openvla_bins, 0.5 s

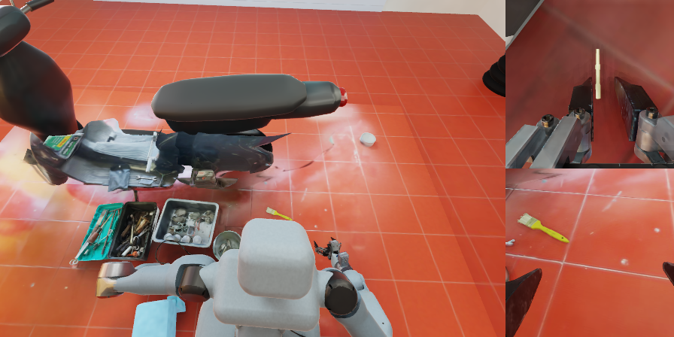R 394 399 1268, -16 -35 92, 98 -16 11, 101. L -342 589 1397, 29 19 94, 56 76 -33, 19. Camera 1512, 1 -54 -84

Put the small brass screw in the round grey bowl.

128 128 128 128 128 128 255 129 129 133 127 128 128 21
